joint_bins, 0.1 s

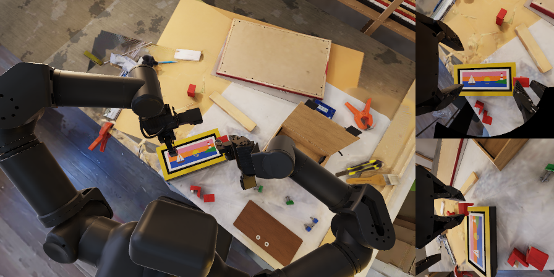R joints 92 -134 -97 -118 46 -48 56, 409 -17 122, 38 34 -86, -64 77 2, 42. L joints 41 143 49 -117 137 65 19, 336 168 134, 1 -2 -100, -80 -61 0, 100. Camera 158 -38 957, 27 9 -96, 36 -93 1

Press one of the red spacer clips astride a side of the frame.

128 128 128 128 129 128 128 0 128 128 128 128 128 128 128 236
